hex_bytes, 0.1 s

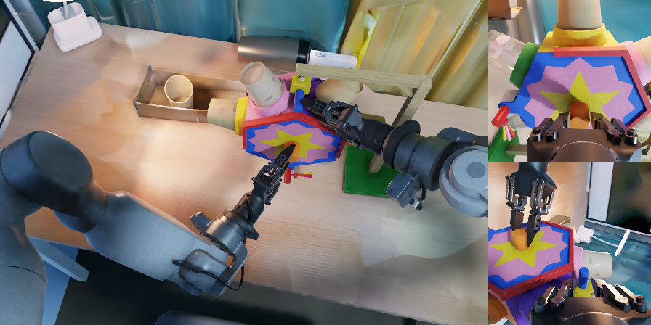R 116 744 439, -65 43 63, -51 -86 6, 31. L 93 885 421, 57 -1 82, -2 -100 -1, 34. Camera 1089, 0 91 41, 100 0 0

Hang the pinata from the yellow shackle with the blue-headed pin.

7E27D77548017E97F97CB7FB8028067F57F87FF373
